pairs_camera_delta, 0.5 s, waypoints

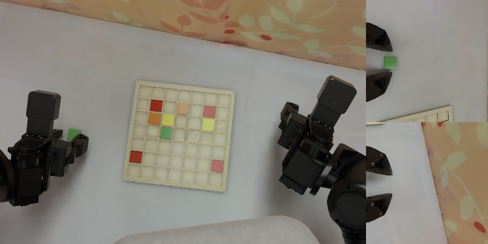R 248 -19 966, 23 -33 92, 90 43 -8, 33. L -238 28 1000, 8 -24 97, 98 20 -3, 37. Camera 1013, 0 -19 -98

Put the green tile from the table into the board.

R: rotation rx=+0.1 ry=+0.0 rz=+0.0 grip=+1 | L: position x=+2 y=+0 z=+11 rotation rx=-0.1 ry=+0.3 rz=-0.1 grip=+1
